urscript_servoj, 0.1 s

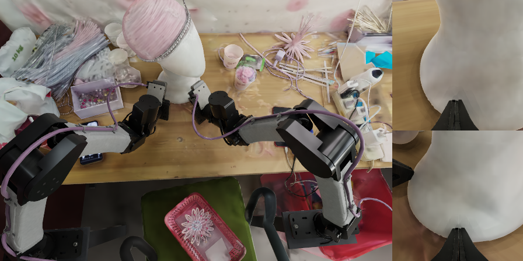R joints 40 133 66 40 2 1, 438 -36 22, 70 55 -44, 62 -79 0, 0. L joints -42 132 68 37 -20 -11, 457 67 29, 85 -30 -44, -33 -94 2, 0. Camera 57 0 723, 35 -6 -94, -7 -100 4
servoj([0.7006, 2.3224, 1.1599, 0.6976, 0.0334, 0.0173]) # right
rq_move(255) # right
servoj([-0.7273, 2.3070, 1.1783, 0.6462, -0.3466, -0.1974]) # left
rq_move(255) # left

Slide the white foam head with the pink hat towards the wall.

servoj([0.6883, 2.3616, 1.1941, 0.6959, 0.0028, -0.0054]) # right
servoj([-0.7220, 2.3734, 1.2346, 0.6101, -0.3331, -0.1736]) # left
